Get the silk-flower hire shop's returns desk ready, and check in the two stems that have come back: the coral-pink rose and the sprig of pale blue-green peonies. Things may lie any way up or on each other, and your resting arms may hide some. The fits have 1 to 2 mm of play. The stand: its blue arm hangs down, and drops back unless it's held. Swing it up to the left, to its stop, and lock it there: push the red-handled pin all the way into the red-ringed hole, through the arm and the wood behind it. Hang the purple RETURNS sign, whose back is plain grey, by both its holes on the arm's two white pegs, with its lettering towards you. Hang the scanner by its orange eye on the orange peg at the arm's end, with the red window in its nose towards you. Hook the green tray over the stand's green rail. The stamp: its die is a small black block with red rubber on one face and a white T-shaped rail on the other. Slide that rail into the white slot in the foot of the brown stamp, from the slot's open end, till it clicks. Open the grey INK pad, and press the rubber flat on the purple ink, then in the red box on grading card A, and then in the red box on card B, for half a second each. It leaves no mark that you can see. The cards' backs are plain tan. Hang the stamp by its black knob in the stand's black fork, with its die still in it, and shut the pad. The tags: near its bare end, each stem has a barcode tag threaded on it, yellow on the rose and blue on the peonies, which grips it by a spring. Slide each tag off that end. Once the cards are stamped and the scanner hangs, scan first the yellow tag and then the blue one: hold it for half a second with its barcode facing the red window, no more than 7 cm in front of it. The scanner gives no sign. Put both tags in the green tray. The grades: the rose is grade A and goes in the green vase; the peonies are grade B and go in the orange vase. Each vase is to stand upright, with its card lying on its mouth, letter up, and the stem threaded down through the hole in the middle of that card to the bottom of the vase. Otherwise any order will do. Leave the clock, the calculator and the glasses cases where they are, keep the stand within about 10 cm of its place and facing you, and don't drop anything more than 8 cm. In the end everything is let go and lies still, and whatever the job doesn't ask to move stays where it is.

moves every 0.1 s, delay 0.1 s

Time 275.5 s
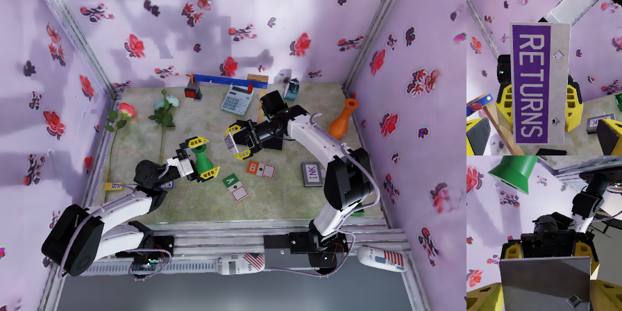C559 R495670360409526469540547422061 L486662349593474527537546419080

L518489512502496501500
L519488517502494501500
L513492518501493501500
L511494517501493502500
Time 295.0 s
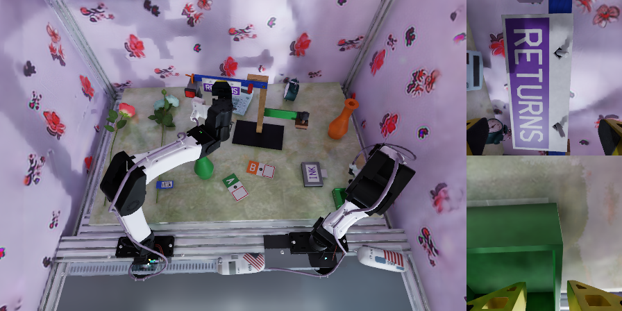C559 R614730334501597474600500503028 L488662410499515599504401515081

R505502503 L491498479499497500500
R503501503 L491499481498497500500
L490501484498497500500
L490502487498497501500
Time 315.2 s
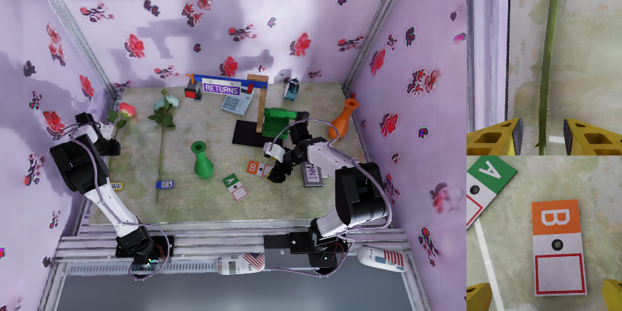C559 R533720366444582515530502595080 L367731395489595529599509509031

R495507506504497504500
R494506506504497503500
R495505505503498503500
R495506505503498503500
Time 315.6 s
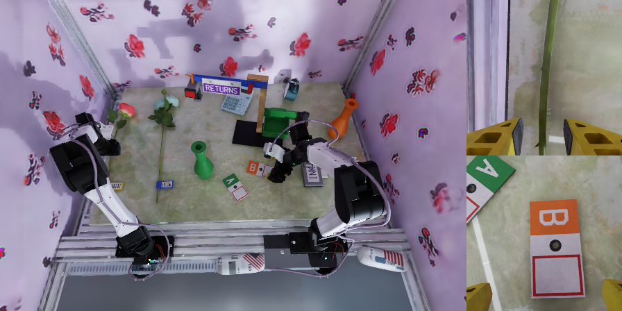C559 R533721367444581516529502596080 L367731395489595529599509509031

R495505504503498503500
R497502504503499502500
R498499504
R499498503
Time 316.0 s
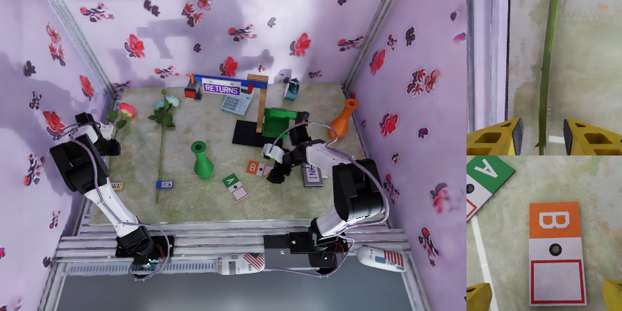C559 R532722368442580517528500596080 L367731395489595529599509509031

hold
hold
hold
hold
R498503500 L500500499500500500469
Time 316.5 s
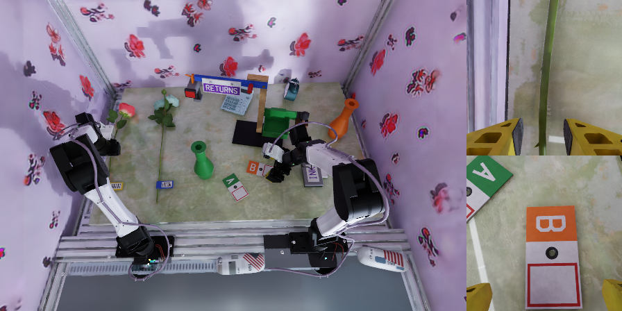C559 R532722368441579517528499596080 L367731395489595529599509509031

R497505501 L500500499500500500469
R492511504 L500500499500500500489
R489517506499502500500
R486519506
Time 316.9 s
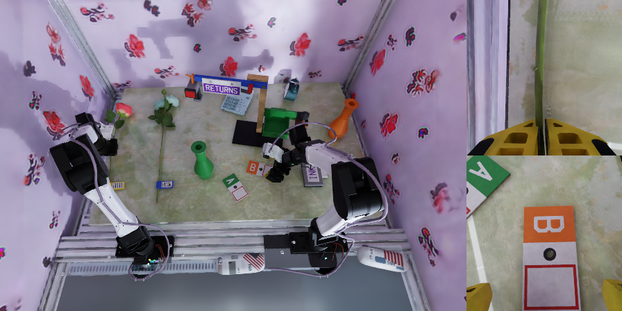C559 R531725369441579517527500596080 L367731395488595529599510508004

R487517506
R489513508501503500500
R493509508502503499500
R494508507501503499500
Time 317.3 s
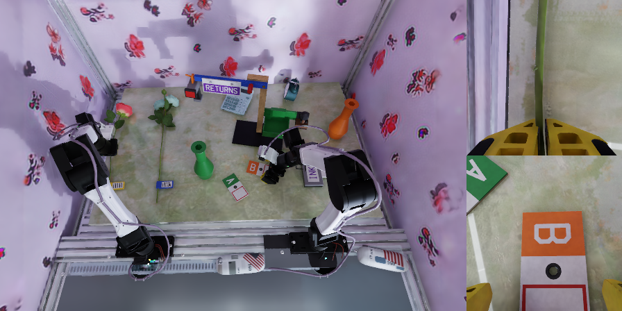C559 R527729370440578516527500596080 L367731395488595529599510508004

R495508506501503498500
R495510505500503498500
R495510504500503498500
R497509503500503497500
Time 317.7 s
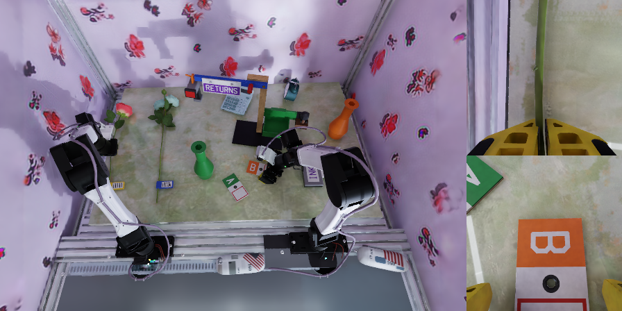C559 R525731371439578517527500596080 L367731395488595529599510508004

R498508503500503497500
R498507504500503497500
R499507503499503497500
R500506502499503497500
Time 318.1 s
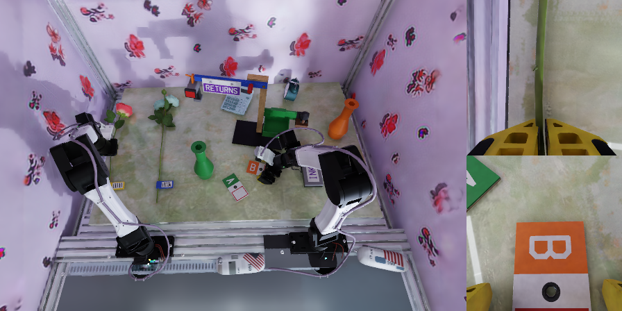C559 R524732371439578517527500596080 L367731395488595529599510508004

R500504502499503498500
R500503503500503498500
R500503502500503498500
R500503502499503497500
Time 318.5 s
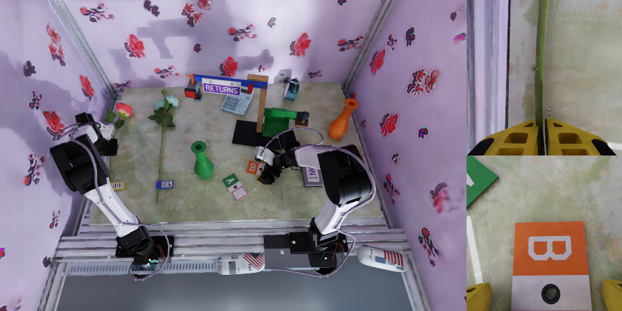C559 R524732371440578518527499596080 L367731395488595529599510508004

R501503501499502497500
R501503501
R501501501
R501501501
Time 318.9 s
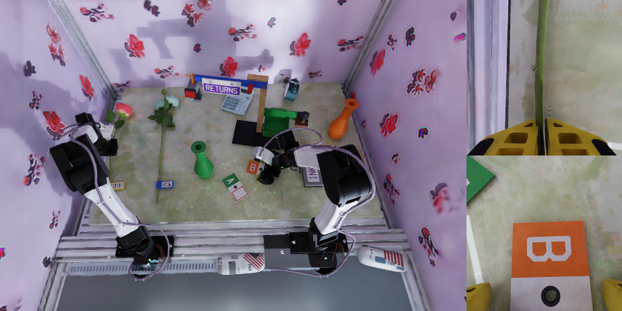C559 R524733371441579518529499596080 L367731395488595529599510508004

hold
hold
hold
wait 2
R501501500500501500466
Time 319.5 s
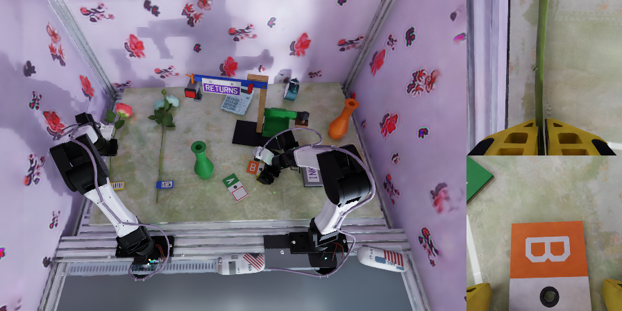C559 R524733371441579518529499596080 L367731394488595529599509508004

R501501500499500500466
R501500499499500500482
R501500499499500500490
R500500499500500501490
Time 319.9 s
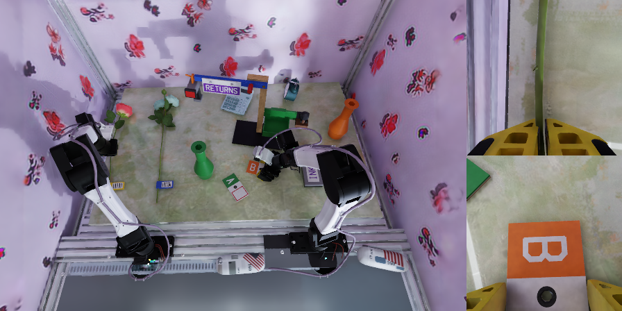C559 R524733372442579519529499596057 L367731394488595529599509509004

R500500499500500501490
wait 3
R500501498
R500500498
R500500498
R499500498
R499500498
R499501498
R500500498
R500500498
R500501498
R499500498
R499500498
R499500498
hold
R500497498 L501497500
R500493498 L501495500
R504480495 L503485499
R507468493501501500490 L506476498
R518453495502506500490 L510462498
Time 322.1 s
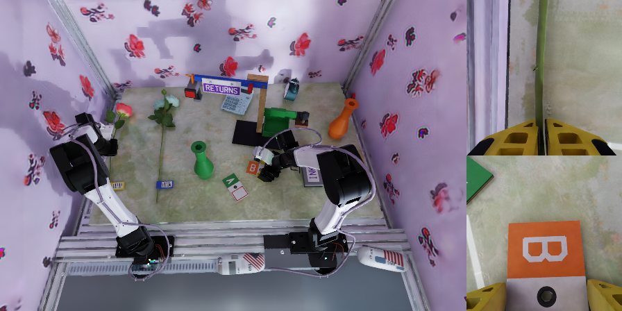C559 R525732369442580516529502596057 L367730394489595529599509509004

R527442502506511501490 L513450497
R540438510508517502490 L518439501505499503497
R548439512508521501490 L524432506507498505497
R552441510508523501490 L533429508511497508497
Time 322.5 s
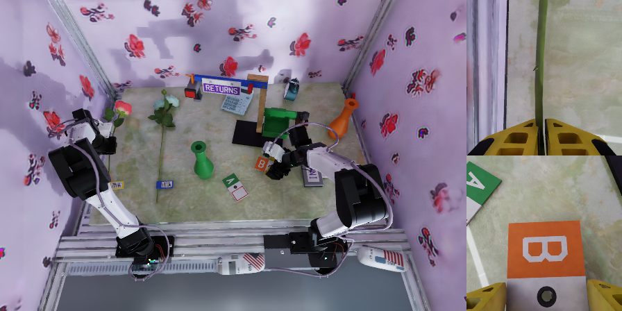C559 R536718369445579528544499590057 L373718391489595530599509509004

R553441507509524500490 L537428509513495510497
R552440506509523499490 L539429504516493510497
R551439505509523498490 L539433499517491509497
R551440513508523498490 L538437492518490507497
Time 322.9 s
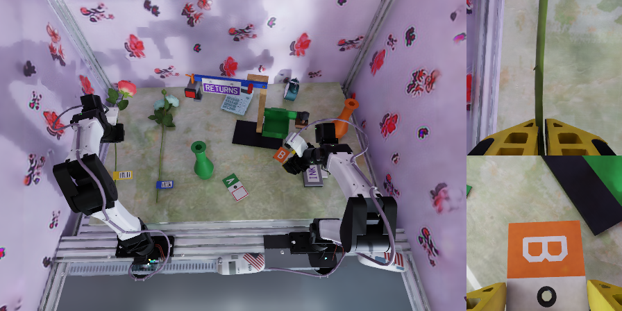C559 R553704370453577544565497576057 L388696394482588544598514511004

R551441518507522497490 L537439489519489506497
R553442526506522497490 L536440484521488503497
R555444529505521496490 L534439481523488501497
R559449529503521496490 L531440476525488499497
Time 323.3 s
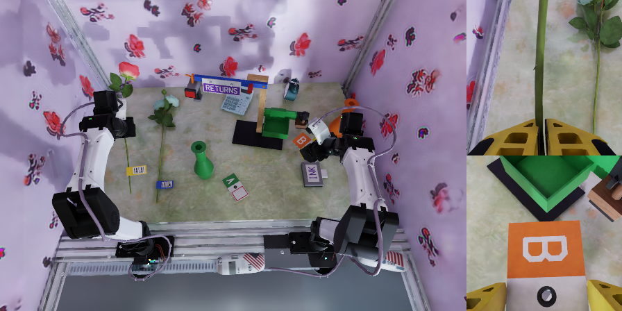C559 R569689377464574556581494559057 L404678389478577560597514519004

R561452525502521496490 L528441473527488497497
R555457522502518496490 L522450476524489495497
R548462520502515496490 L517456481522489493497
R542467519501513496490 L513462486520490493497
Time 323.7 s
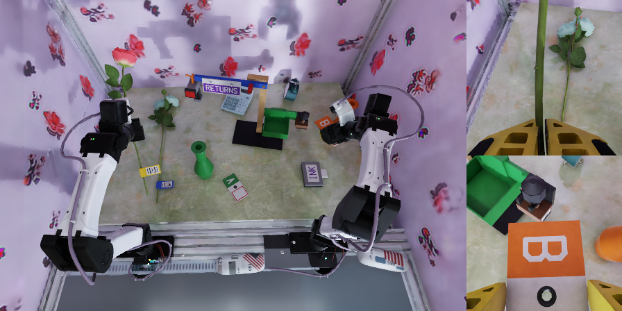C559 R585678385475575561590495542057 L415664379478563575597503525004

R539472524500510497490 L515468489519491492497
R538475529500508497490 L517468491520492491497
R536478532500507497490 L517467494521493490497
R534484533499506497490 L517465496522493488497
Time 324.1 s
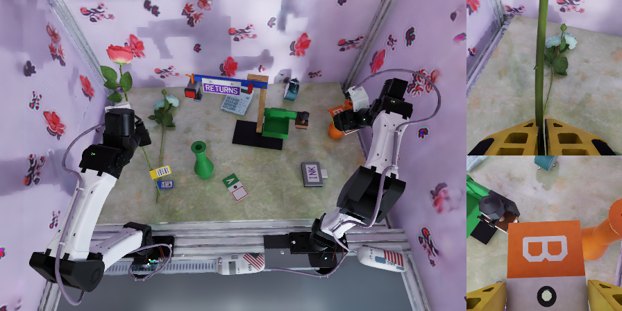C559 R596674394478577560593498536057 L423660373482556581596493526004

R533487533499505497490 L517464497522493486497
R533489533498505497490 L517463498522493486497
R531494533499505497490 L518462495523494483497
R529497534499505496490 L519461493524494480497
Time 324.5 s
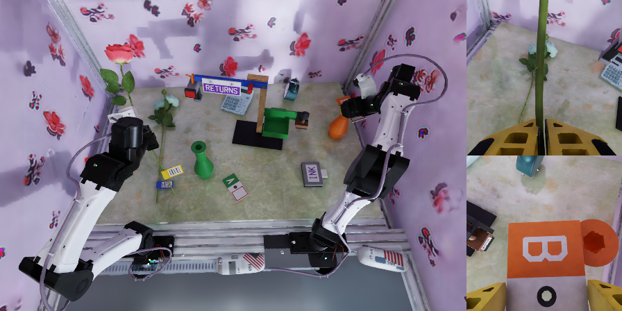C559 R604675406478579558594501533057 L431656369488548587595479524004

R521496524500504496490 L512464495521494482497
R516497522501503495490 L511463494521493480497
R511498521502503495490 L513464493520494477497
R510498520503502495490 L523472491519496474497
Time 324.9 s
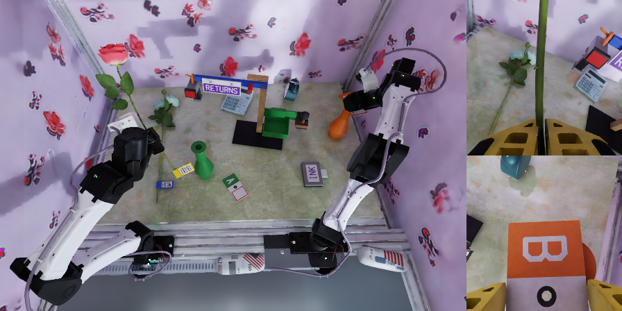C559 R608679413479580556595504531057 L437653365496538593591462519004

R510500518503502495490 L525478493518495472497
R508495515504502494490 L516480498515493477497
R507490513506501493490 L512483502513492479497
R507487512507501493490 L509482503512492480497
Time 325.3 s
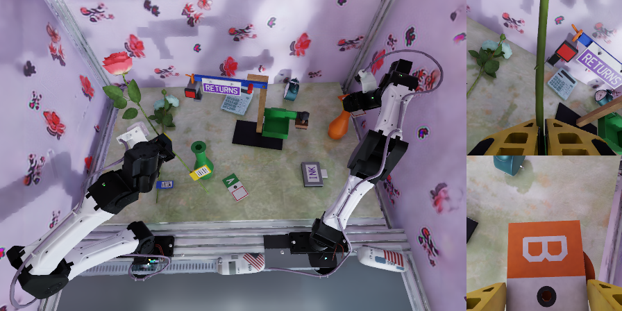C559 R609683414478581554595506530057 L445654362503531595583446515004

R508488512507501493490 L512485502511494481497
R508489511506501493490 L511485501510494483497
R507490510505501493490 L508483502509494485497
R507490509505501493490 L505482503508494487497
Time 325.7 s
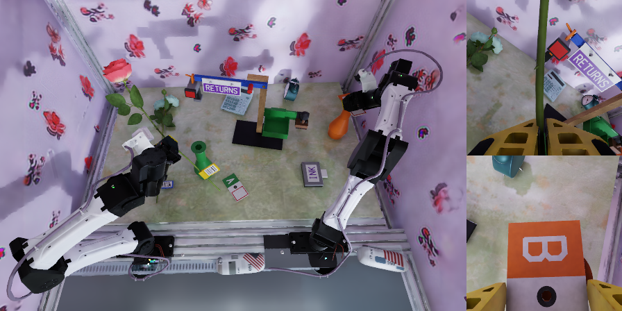C559 R609682415478581554595505530057 L450656361506527596576437513004

R507490509505501493490 L504484503508495488497
R507490509505501494490 L504486502507495489497
R506490510505501494490 L506488501507496490497
R505490508505501494490 L506487501506496490497
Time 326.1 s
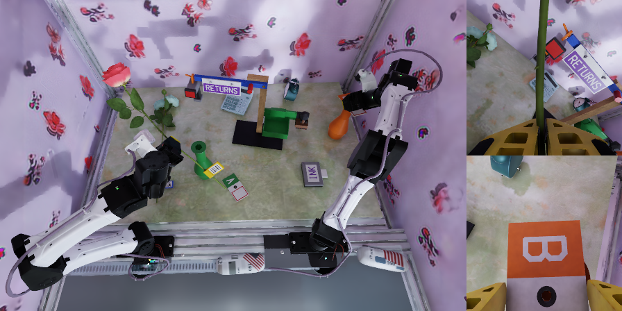C559 R610682416480581555595503530057 L452657361506525597572432512004

R504491507504501496490 L504485502506496491497
R503492504503501497490 L501484502506495492497
R502492501 L500483503506495493497
R501493500 L500484503505496494497
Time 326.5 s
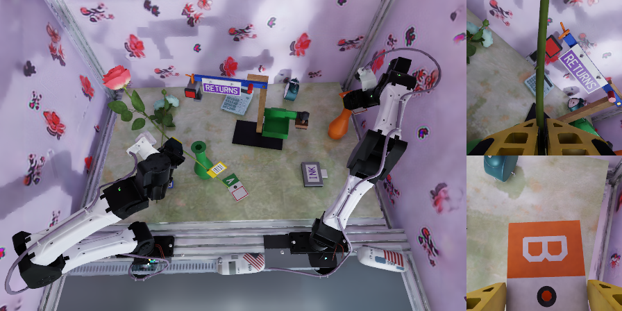C559 R611682417483580557596499529057 L453657361507523597569429512004

R500493500 L499484503505496495497
R500493500 L499485503505496495497
R500493500 L500486502504497496497
R500494500 L500489501503498497497
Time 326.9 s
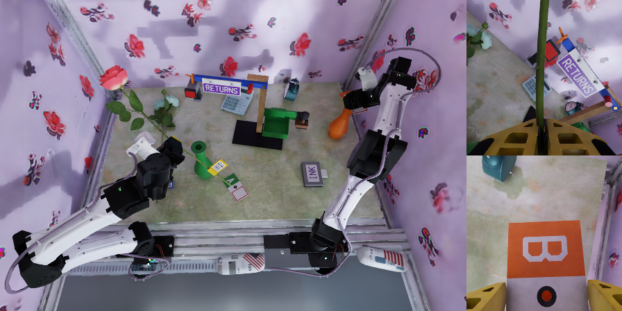C559 R611682418484580557596499529057 L452656361505521598567427512004

R499495499 L500491501502499498497
R499496499 L500492500
R499497499 L500493500
R499497499 L500495500
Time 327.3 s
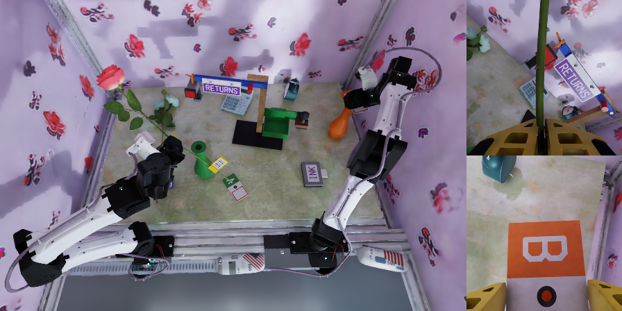C559 R611681418484580558596499529057 L452654361504519598566426512004

R499497499 L500498500
R499497499
R499497499
R499497499
R499498499
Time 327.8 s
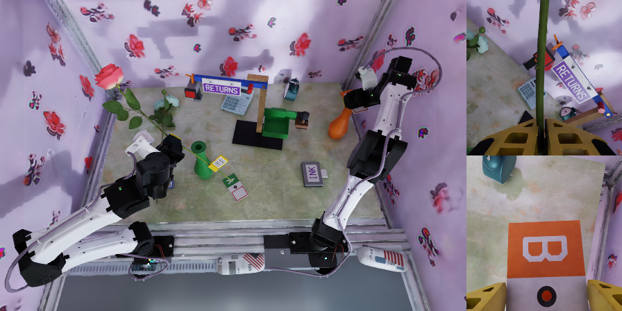C559 R611681418484580558596498529057 L452653361504518598565425511004

hold
hold
hold
hold
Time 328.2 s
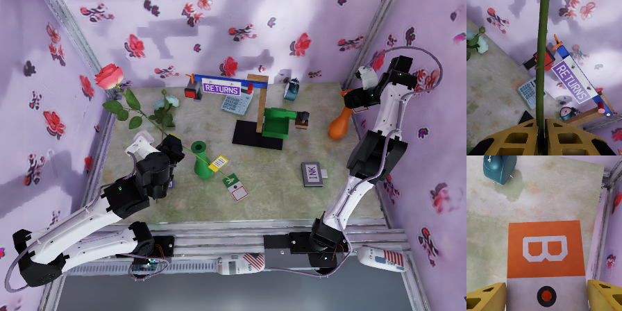C559 R611680417484580558596498529057 L452653361504518598565425511004

R500503500
R500504500
R500507500501499501490
R500511500
R500512500
R500512501
R500512502
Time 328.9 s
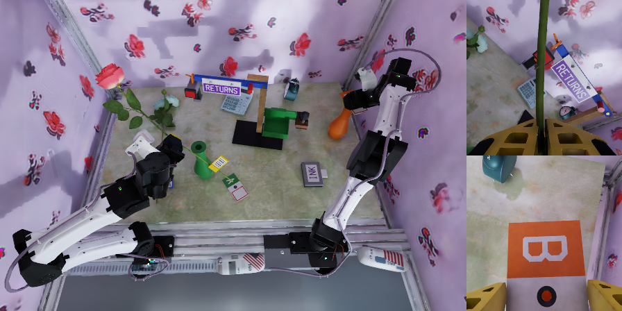C559 R611682417484580558596498529057 L453654361505519598565425511004

R500511501
R500509500
R500506500
R500505500
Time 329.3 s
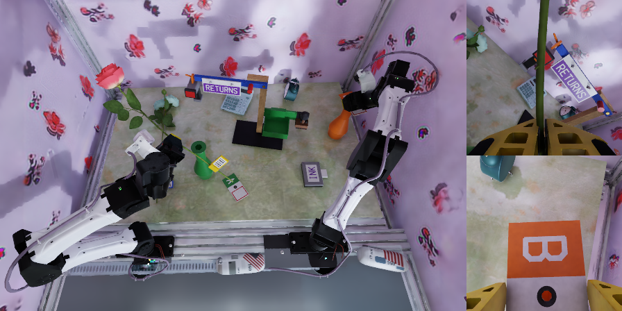C559 R611684417484580559596498529057 L453654361505519598565425511004

R500505500
R500505500
R499505500
R499503500
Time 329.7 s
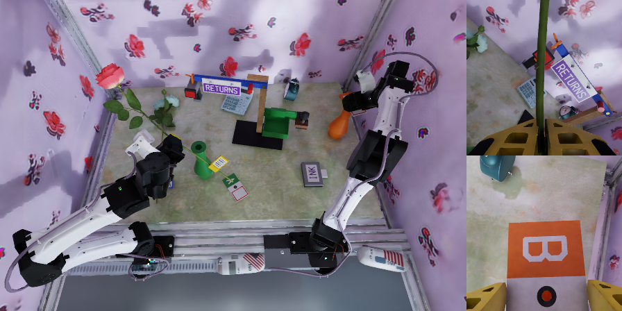C559 R611684418484579559596498529057 L453654361505519598566425511004

R499502500
R500502499
R499502499
R499502499
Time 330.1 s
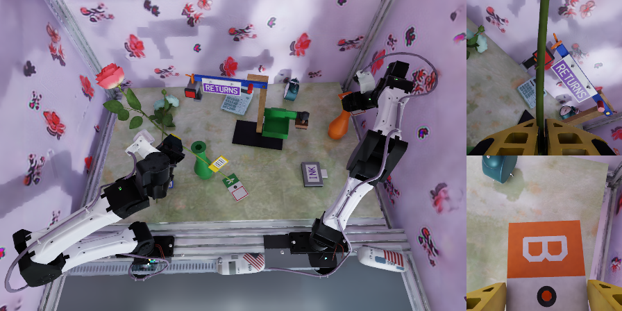C559 R610684418483579559595498530057 L453654361505519598566425511004

R499502499
R500502499
R500502499
R500502499
R500502499
R500502499
R500502499
R499502499
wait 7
R500502499499500500524
R500502499499500500524
R500501499500500500516
hold
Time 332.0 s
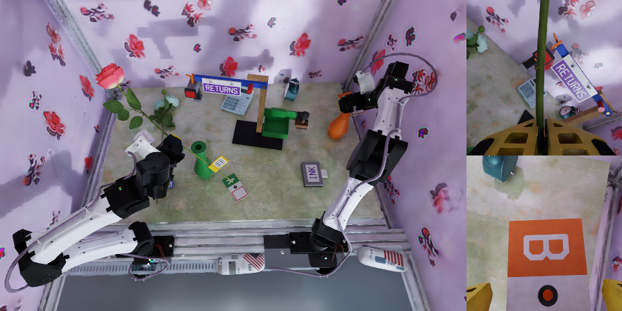C559 R610685417483579559595499530080 L453654361505519598566425511004

hold
R501496502
R501496502
R501496502
R501496502
R501496502
R501492500
R502488498
R503479494
R503469490
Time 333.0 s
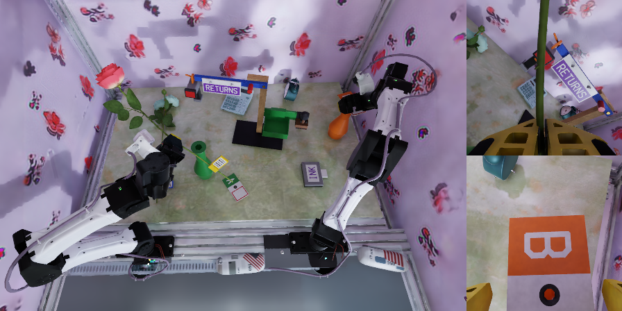C559 R610685417482579558595499530080 L453654361505519598566425511004

R501460485
R496459481
R481458476500501502485
R469458473501502503485
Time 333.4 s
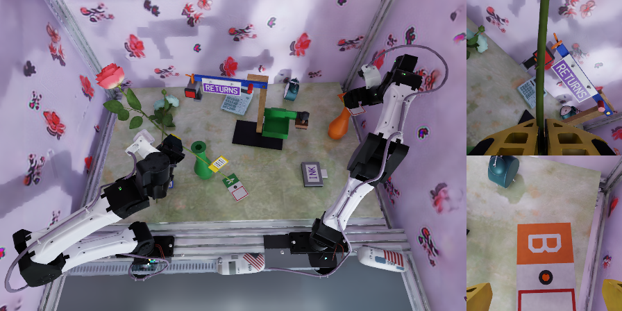C559 R610673414484578561595496530073 L453654361505519598566425511004

R457457469502503503491
R448459469503504504500
R450471470501504505500
R461481473499506505500
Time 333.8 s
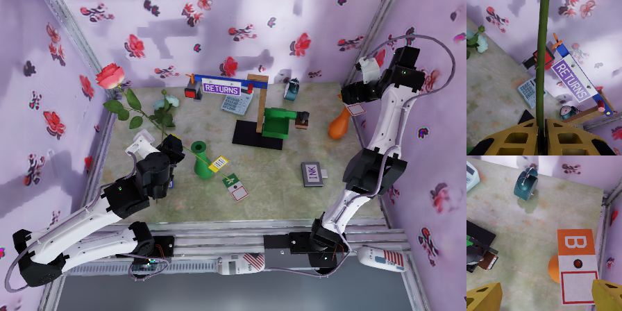C559 R595656405482572567595494531065 L453654361505519598566425511004

R471489476498508505500
R484499484496508504500
R482500484497507504500
R479498483497508505500
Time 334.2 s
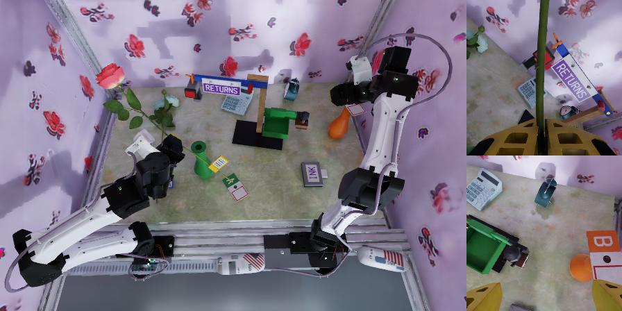C559 R586651398481570569596497529065 L453654361505519598566425511004

R473496480498507505500
R467494483497508507500
R465498487495510508500
R465504491492511509500
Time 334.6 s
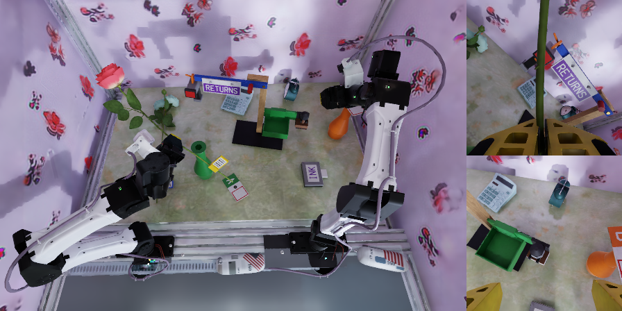C559 R573646392478569569596502528065 L453654361505519598566425511004

R465512493488513510500
R467514494487514510500
R466514494486515510500
R478511496489514507500
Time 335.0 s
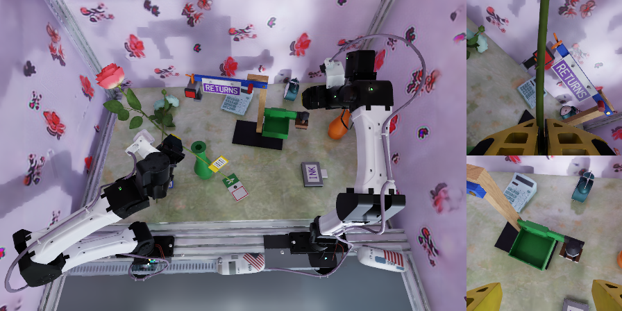C559 R558648389473572564596514524065 L453654361505519598566425511004

R479510495490514507500
R476509495490515506500
R467508493489514507500
R477507495491513505500
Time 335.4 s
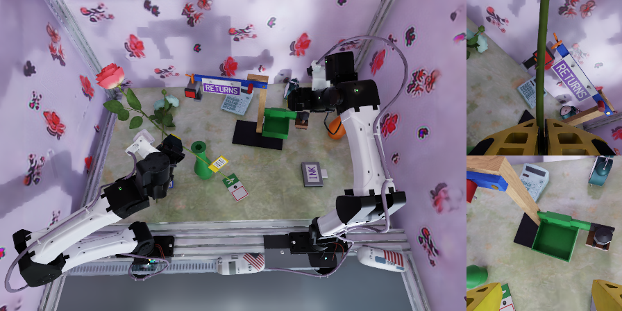C559 R547650385471576558596524517065 L453654361505519598566425511004

R480506495492515504500
R478507494491516504500
R469507490490515505500
R479506495492513503500
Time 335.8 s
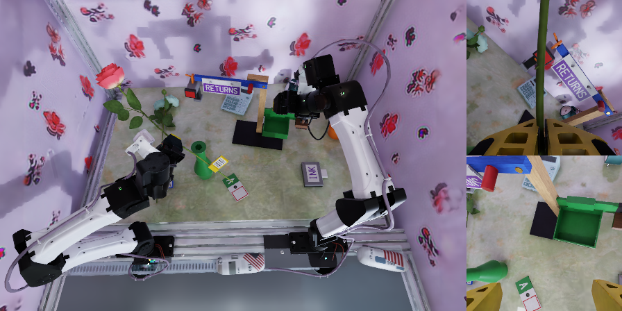C559 R536650380469578555595531510065 L453654361505519598566425511004

R480508495492515502500
R478510493492516502500
R469511488491515503500
R479509494493514502500
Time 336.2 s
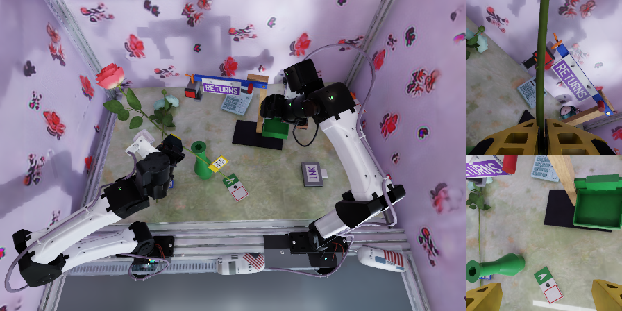C559 R526650374468580551593536502065 L453654361505519598566425511004

R482508494494516501500
R480507490494516501500
R472507484494516502500
R481507491495514501500
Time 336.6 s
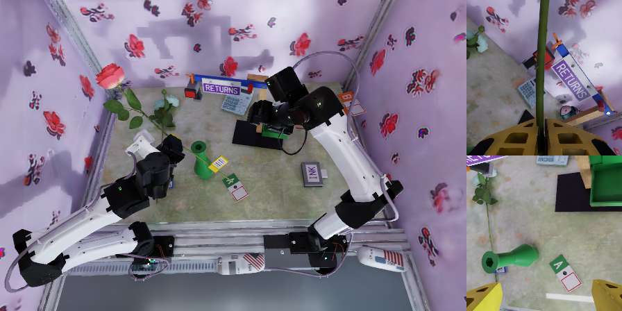C559 R517650367467581548591541494065 L453654361505519598566425511004

R484508490495516501500
R482507487495517501500
R476506480496516501500
R482506488497514500500
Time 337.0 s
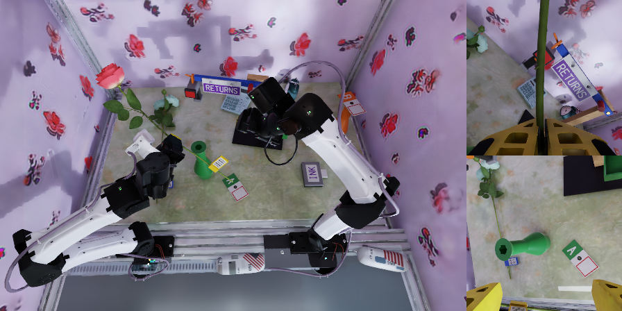C559 R509650359466582546588545486065 L453654361505519598566425511004

R486506488497516500500
R485506485498517501500
R480505477498517502500
R485505485499515501500
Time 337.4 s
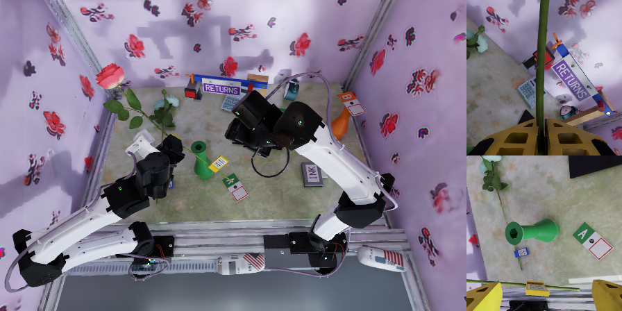C559 R502650349465582545585548479065 L453654361505519598566425511004

R489506488499516501500
R490506490500515500500
R489506487500514500500
R489507489500513500500
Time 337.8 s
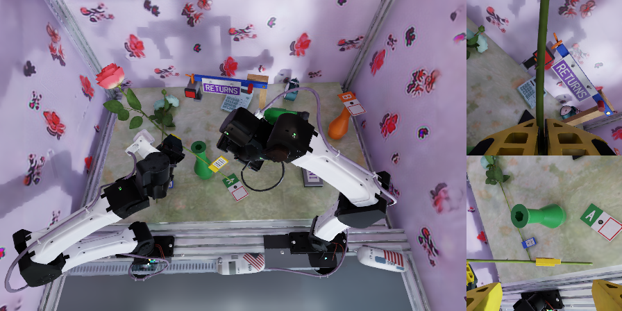C559 R498650341464582545581551471065 L453654361505519598566425511004

R494506498501512499500
R495509501502511498500
R496511503503510497500
R495514503503509497500
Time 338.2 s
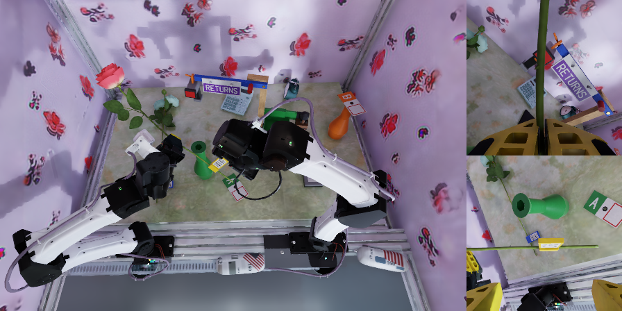C559 R496650337463581545577554466065 L453654361505519598566425511004

R495516504503508497500
R494515505503508497500
R494511508504507499500
R494510510504506499500
